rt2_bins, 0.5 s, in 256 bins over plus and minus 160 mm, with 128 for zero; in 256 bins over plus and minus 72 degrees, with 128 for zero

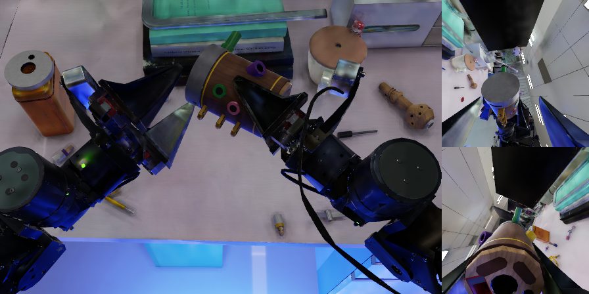R 294 -23 274, 69 71 13, 35 -18 -92, 72. L 286 50 286, 68 -71 18, -18 7 98, 87. Camera 6 3 682, 48 1 -88, 0 -100 -1

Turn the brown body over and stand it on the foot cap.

0 128 127 84 87 151 119 166 94 158 95 186 96 119 35
